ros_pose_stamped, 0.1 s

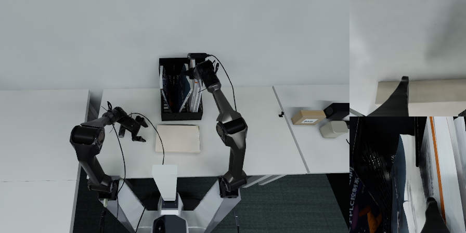R 509 -148 276, 61 2 -79, 2 -100 -1, 34. L 284 137 46, -7 -49 -87, 99 -10 -3, 83. Camera -157 -16 976, 51 -2 -86, -2 -100 1
right_pose: {position: {x: 0.5086, y: -0.1484, z: 0.2764}, orientation: {x: -0.946, y: -0.008, z: -0.323, w: 0.008}}
right_gripper: {position: 0.0343}
left_pose: {position: {x: 0.2842, y: 0.1369, z: 0.0456}, orientation: {x: 0.716, y: 0.649, z: -0.199, w: 0.162}}
left_gripper: {position: 0.0827}

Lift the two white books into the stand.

right_pose: {position: {x: 0.5073, y: -0.1491, z: 0.2487}, orientation: {x: -0.957, y: -0.010, z: -0.289, w: 0.000}}
right_gripper: {position: 0.0298}
left_pose: {position: {x: 0.2840, y: 0.1367, z: 0.0454}, orientation: {x: 0.715, y: 0.650, z: -0.200, w: 0.162}}
left_gripper: {position: 0.0816}
